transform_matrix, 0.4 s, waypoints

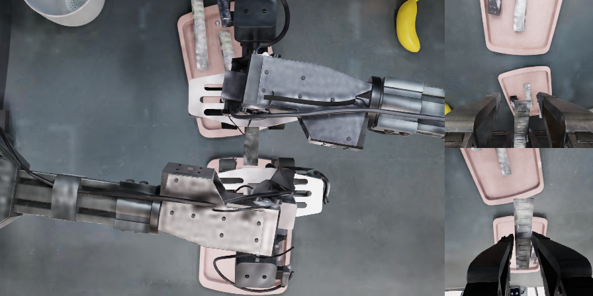R 69 -28 179, 0 0 -100, -1 -100 0, 19. L 1 -31 162, 27 2 -96, -1 100 2, 46. Camera -8 -11 854, 5 3 -100, 2 -100 -3
right matrix: 1.000 -0.009 0.001 0.069 -0.009 -1.000 -0.003 -0.028 0.001 0.003 -1.000 0.179; gripper: 0.019
left matrix: -0.963 -0.014 0.268 0.001 -0.009 1.000 0.022 -0.031 -0.268 0.018 -0.963 0.162; gripper: 0.046

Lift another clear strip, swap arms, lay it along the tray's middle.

right matrix: 1.000 -0.009 0.004 0.069 -0.009 -1.000 -0.002 -0.028 0.004 0.002 -1.000 0.180; gripper: 0.006
left matrix: -0.963 -0.012 0.268 0.010 -0.009 1.000 0.011 -0.029 -0.268 0.008 -0.963 0.168
